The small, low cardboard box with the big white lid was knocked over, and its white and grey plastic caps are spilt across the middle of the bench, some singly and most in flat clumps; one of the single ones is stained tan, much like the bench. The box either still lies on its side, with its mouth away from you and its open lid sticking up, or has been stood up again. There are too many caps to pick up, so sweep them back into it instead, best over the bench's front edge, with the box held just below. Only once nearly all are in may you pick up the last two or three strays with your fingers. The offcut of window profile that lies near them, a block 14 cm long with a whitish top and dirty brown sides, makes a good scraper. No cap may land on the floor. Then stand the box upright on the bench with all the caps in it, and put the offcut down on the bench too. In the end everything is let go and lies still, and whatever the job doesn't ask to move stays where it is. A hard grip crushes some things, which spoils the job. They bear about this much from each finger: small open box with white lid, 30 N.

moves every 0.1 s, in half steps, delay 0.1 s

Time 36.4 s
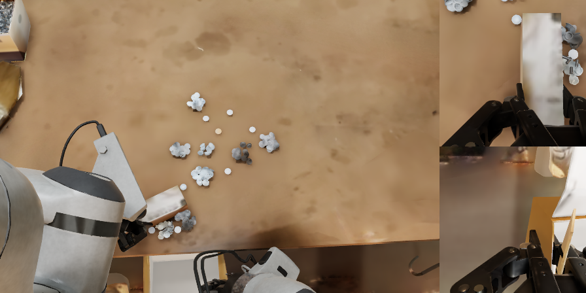C567 R498743274465591522406467488014e532609175 L464709301538591517544498410041e443552239

L509488509
L508490513
L508490513
L508490513
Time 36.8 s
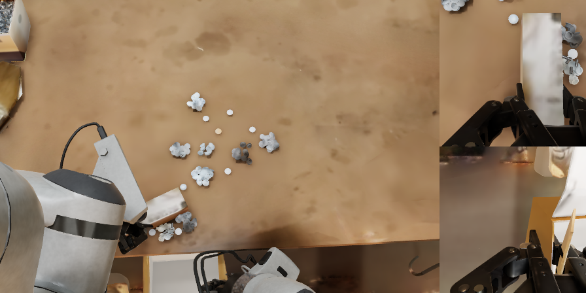C567 R498743274465591522406467488014e532608175 L464709300538591517544498410041e443552238

L510490514
L508492511
L504496511
L501500508
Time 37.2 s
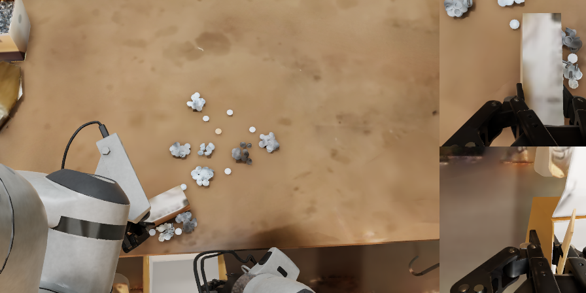C567 R498743274465591522406467488014e532608175 L466708301538591519544500410041e443552237

L499502506
L499504504
L498504502
L498504502
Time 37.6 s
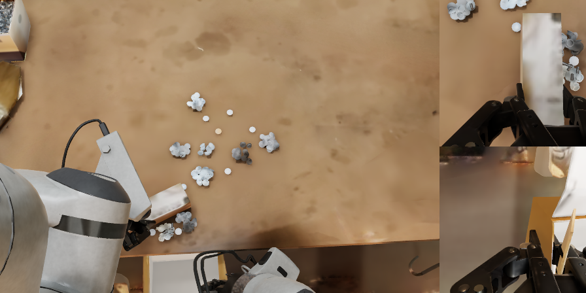C567 R498743274465591522406467488014e532608175 L466707302538591519545500411041e443552237

L498504502
L498504502
L498504500
L498504500
L498504500
L498504502
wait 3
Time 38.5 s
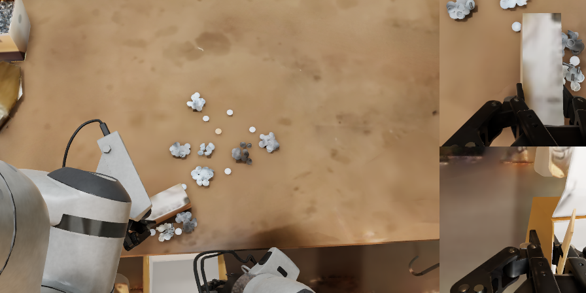C567 R498743274465591522406467488014e532608175 L466708302538591519545500411041e443552238

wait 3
R508500499
R519500497
R519500497 L505498491
R517500496 L509498481
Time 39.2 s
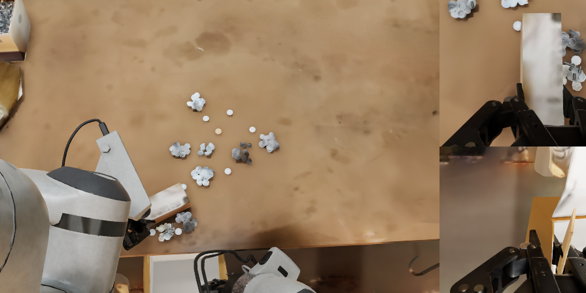C567 R499743274466591522406467488014e532608175 L465708302537591519545500411041e443552238

R511502494 L520498461
R507502491 L529498440
R503502490 L540496421
R501502490 L543492413
